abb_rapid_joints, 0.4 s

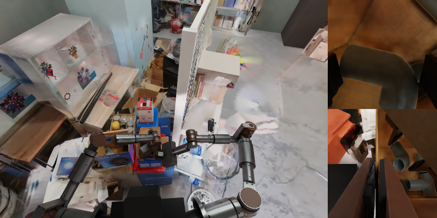R joints -12 58 13 -112 79 53 2, 329 -39 426, 5 71 -70, 100 -3 5, 3. L joints -20 104 35 -64 -131 76 -113, 389 33 333, -10 18 -98, 61 -76 -21, 63. Camera -72 -57 1453, 62 -4 -78, -6 -100 0
T_ROB_R: MoveAbsJ [-12.0,57.9,13.4,-112.2,78.9,53.2,1.9], vmax, fine, tool0;
T_ROB_R: g_MoveTo 2.9;
T_ROB_L: MoveAbsJ [-19.6,103.7,34.6,-64.2,-131.2,76.3,-113.2], vmax, fine, tool0;
T_ROB_L: g_MoveTo 63.3;

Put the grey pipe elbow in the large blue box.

T_ROB_R: MoveAbsJ [-12.7,57.3,13.3,-112.4,78.9,52.4,0.9], vmax, fine, tool0;
T_ROB_R: g_MoveTo 0.0;
T_ROB_L: MoveAbsJ [-26.6,105.3,29.0,-58.2,-134.6,88.4,-112.9], vmax, fine, tool0;
T_ROB_L: g_MoveTo 22.4;
